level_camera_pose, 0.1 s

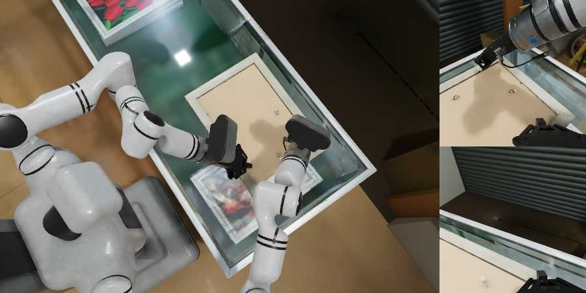R 240 861 257, 37 67 65, 87 0 -49, 0. L 75 862 147, 67 74 -7, -9 -1 -100, 0. Camera 919, 0 97 23, 100 0 0
R560715314537567565587500451000 L519716287567574493491499400000

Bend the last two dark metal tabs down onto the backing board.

R560716314537567565587500450000 L517716285566575494491500400000
